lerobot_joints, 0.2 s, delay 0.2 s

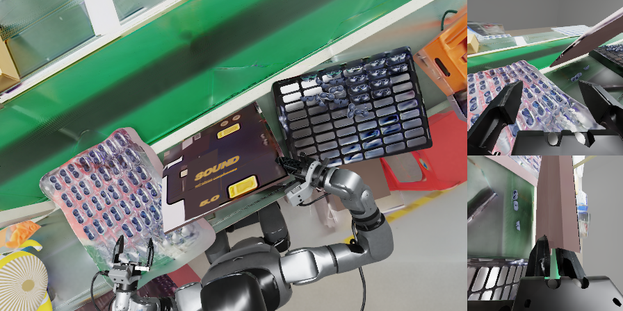R joints 13 -78 -39 -22 26 -17 61, 246 -178 286, 52 65 -55, 63 14 76, 10. L joints 16 19 75 -39 -23 46 -81, 164 276 203, 89 -39 -24, -40 -92 4, 80. Camera 287 -93 1032, 2 3 -100, -33 -94 -3
{"right_j1.pos": 12.8, "right_j2.pos": -78.0, "right_j3.pos": -39.3, "right_j4.pos": -21.6, "right_j5.pos": 26.3, "right_j6.pos": -16.6, "right_j7.pos": 60.7, "right_grip.pos": 13, "left_j1.pos": 16.3, "left_j2.pos": 19.3, "left_j3.pos": 74.9, "left_j4.pos": -39.3, "left_j5.pos": -22.9, "left_j6.pos": 46.1, "left_j7.pos": -80.9, "left_grip.pos": 100}

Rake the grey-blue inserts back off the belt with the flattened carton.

{"right_j1.pos": 3.0, "right_j2.pos": -77.2, "right_j3.pos": -16.5, "right_j4.pos": -30.5, "right_j5.pos": 6.8, "right_j6.pos": -11.3, "right_j7.pos": 31.6, "right_grip.pos": 0, "left_j1.pos": 16.3, "left_j2.pos": 19.3, "left_j3.pos": 74.9, "left_j4.pos": -39.3, "left_j5.pos": -22.9, "left_j6.pos": 46.1, "left_j7.pos": -80.9, "left_grip.pos": 100}
